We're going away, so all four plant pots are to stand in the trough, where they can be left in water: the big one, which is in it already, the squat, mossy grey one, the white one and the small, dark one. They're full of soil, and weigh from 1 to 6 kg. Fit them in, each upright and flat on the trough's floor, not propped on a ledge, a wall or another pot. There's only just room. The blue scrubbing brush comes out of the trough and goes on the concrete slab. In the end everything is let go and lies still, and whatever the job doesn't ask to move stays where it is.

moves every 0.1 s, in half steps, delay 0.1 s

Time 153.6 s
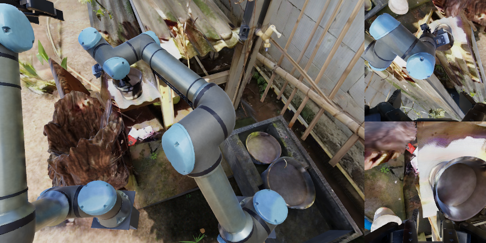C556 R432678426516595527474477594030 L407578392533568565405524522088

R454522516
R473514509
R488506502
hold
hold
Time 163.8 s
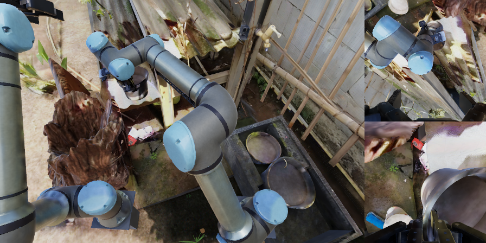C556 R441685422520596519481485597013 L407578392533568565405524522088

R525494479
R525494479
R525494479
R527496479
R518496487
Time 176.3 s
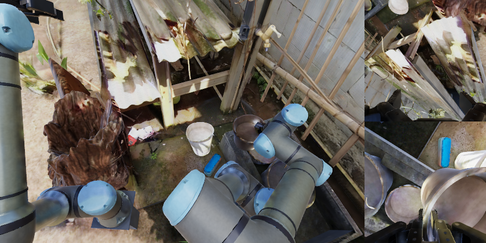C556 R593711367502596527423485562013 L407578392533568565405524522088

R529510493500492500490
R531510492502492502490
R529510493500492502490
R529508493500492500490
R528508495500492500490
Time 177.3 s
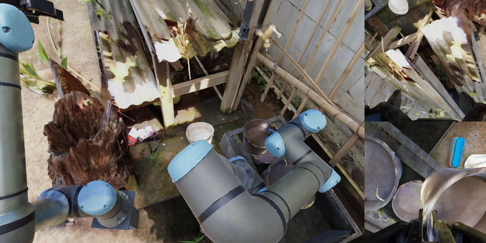C556 R604714363499596527417485553013 L407578392533568565405524522088

R531506492500492500490
R531508492500492502490
R529508493500492502490
R529510493502494502490
R519506494
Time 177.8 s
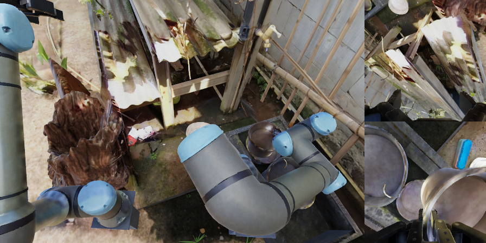C556 R612716361497596527413484547013 L407578392533568565405524522088

R521506494502494500490
R519508492500494500490
R526510489500492500490
R529508491500492500490
R531508490500492500490
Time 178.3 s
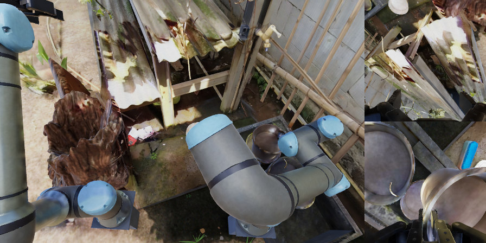C556 R618718359496596527411485543013 L407578392533568565405524522088

R531508490500492500490
R528508489500492500490
R528508489500492500490
R519506494
R519506492502496502490
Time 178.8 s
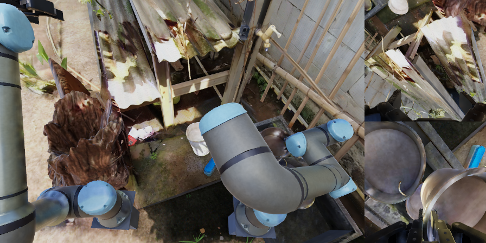C556 R624720357495596526409485538013 L407578392533568565405524522088

R521506490502494502490
R528508487502492502490
R526508487500492500490
R528508487500492500490
R528508487500492500490
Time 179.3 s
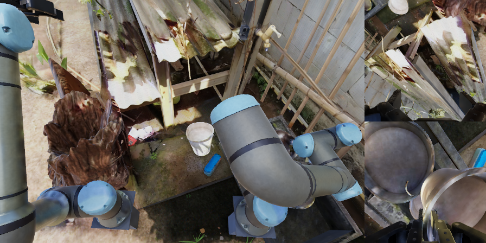C556 R629722354493596526407484533013 L407578392533568565405524522088

R528510487500492500490
R526510485500492500490
R519506491
R518506489500494500490
R518508487
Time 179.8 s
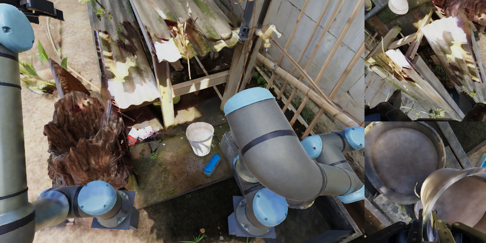C556 R635723351492596526405485528013 L407578392533568565405524522088

R525510479500492500490
R525510481500492500490
R525510481500490500490
R523510482500492502490
R525508481500492500490
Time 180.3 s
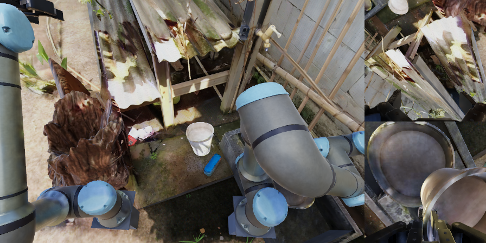C556 R640725347490596525404485522013 L407578392533568565405524522088

R525510481500494502490
R516508487
R516506485500496500490
R513506481500494500490
R518510474500492500490
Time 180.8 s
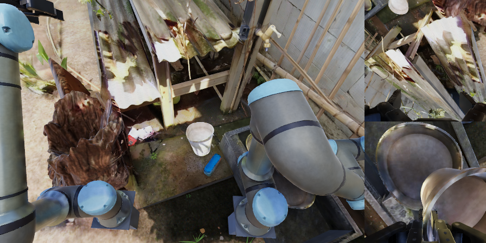C556 R645727343489596524403485517013 L407578392533568565405524522088

R520510476502492500490
R518510476500492500490
R520510476500492500490
R518510476500492502490
R518510476500492502490
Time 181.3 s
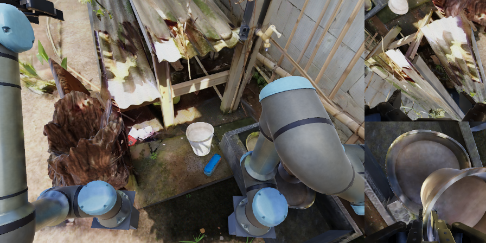C556 R650729337488596524402485511013 L407578392533568565405524522088

R511506484
R509506484500496500490
R505506483500496500490
R506508479
R507508481500496500490
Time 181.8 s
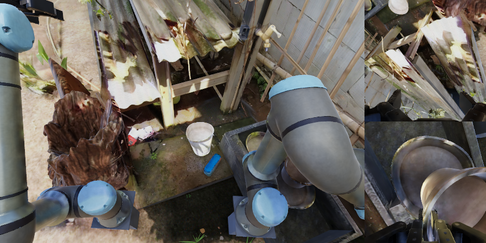C556 R652730333487596523401485507013 L407578392533568565405524522088

R507506482502496502490
R505506485500494502490
R504504487
R504504489
R504504489500498500490
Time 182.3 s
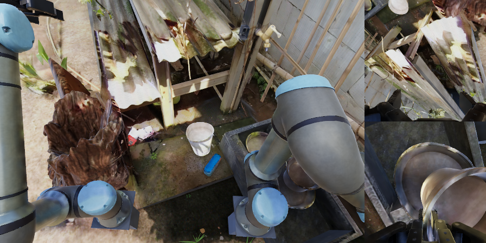C556 R654731330486596523401484504013 L407578392533568565405524522088

R502504489
R501504492500496500490
R501504492
R501504494
R501504494
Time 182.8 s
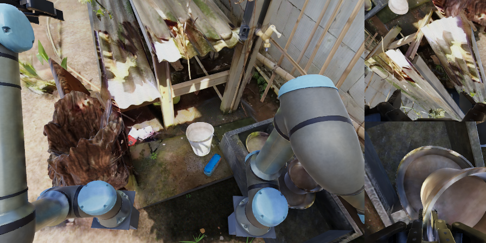C556 R655732327485596522401485502013 L407578392533568565405524522088

R501502496
R501502494502498500490
R501502494
R501504496
R500504498
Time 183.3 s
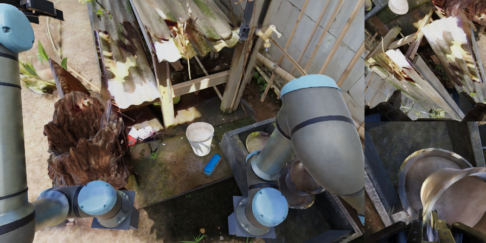C556 R655732326486596523401485501013 L407578392533568565405524522088

R499502496500498502490
R501502496
R501502496
R499502496
R501502496
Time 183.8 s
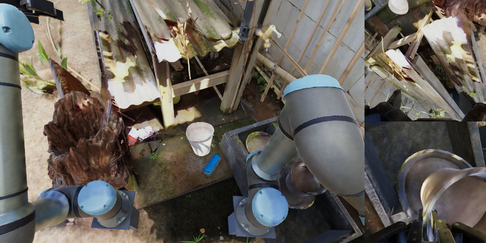C556 R656733325485596523401484500013 L407578392533568565405524522088

R499502494500498500490
hold
hold
hold
hold
